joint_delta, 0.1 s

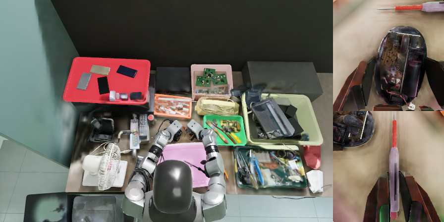R joints -64 -18 20 61 -6 23 49, 385 -104 15, 35 42 -84, 77 -64 0, 10. L joints -63 1 -17 48 5 48 -25, 376 -11 12, 40 -40 -82, -69 -73 2, 57. Camera -29 35 1148, 43 0 -90, 5 -100 2

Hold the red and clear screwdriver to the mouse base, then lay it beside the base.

R499500501512499492502490 L501499497503502499502465
